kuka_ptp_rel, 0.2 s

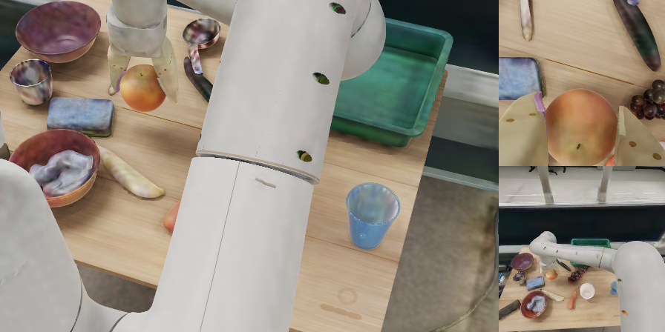R joints 2 60 76 69 -54 86 54, 564 159 90, 0 0 -100, 26 -97 0, 87. Camera -198 -277 924, 61 20 -77, 32 -95 0

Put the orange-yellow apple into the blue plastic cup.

PTP_REL {A1 0.94, A2 -4.40, A3 -2.22, A4 -0.56, A5 4.97, A6 0.62, A7 -0.71}
GRIP(49.0)
